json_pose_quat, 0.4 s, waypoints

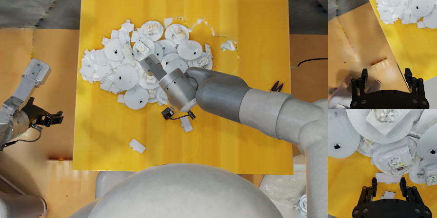R 338 -6 14, 1 0 -100, 62 -79 0, 42. L 302 315 173, 36 -15 -92, -40 -91 -1, 69. Camera 124 22 1261, 17 1 -99, 4 -100 0
{"right": {"position": [0.338, -0.006, 0.014], "rotation": [0.001, 0.945, 0.328, 0.003], "gripper": 0.042}, "left": {"position": [0.302, 0.315, 0.173], "rotation": [0.036, 0.958, -0.204, 0.198], "gripper": 0.069}}

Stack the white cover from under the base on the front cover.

{"right": {"position": [0.323, -0.005, 0.027], "rotation": [0.001, 0.945, 0.328, 0.002], "gripper": 0.036}}
